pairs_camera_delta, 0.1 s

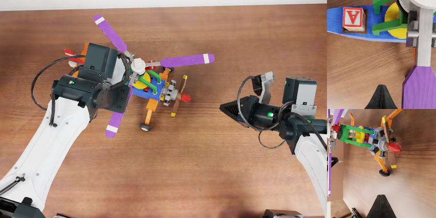R 158 -3 782, -77 -19 61, 55 29 79, 0. L -124 -36 796, 11 -4 99, 96 25 -10, 0. Camera 904, -1 -36 -93

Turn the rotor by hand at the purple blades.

R: position x=+0 y=+0 z=+0 rotation rx=-0.1 ry=-0.1 rz=+0.0 | L: position x=+9 y=+0 z=-29 rotation rx=+0.8 ry=+0.7 rz=+1.8
